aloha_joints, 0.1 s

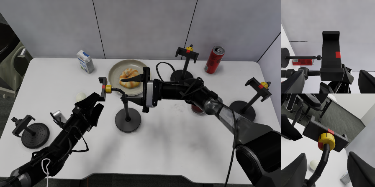R joints 26 109 -75 -84 -57 29, 341 64 273, 9 98 -16, 83 1 55, 48. L joints -25 65 -16 4 -46 -91, 294 151 265, 88 -48 1, -1 0 100, 66. Camera -9 -4 846, 51 2 -86, 4 -100 -1
[-0.444, 1.133, -0.278, 0.072, -0.806, -1.596, 0.66, 0.452, 1.897, -1.314, -1.466, -0.990, 0.501, 0.48]

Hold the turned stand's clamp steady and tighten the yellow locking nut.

[-0.468, 1.170, -0.301, 0.025, -0.824, -1.570, 0.59, 0.500, 1.930, -1.353, -1.440, -0.941, 0.506, 0.49]
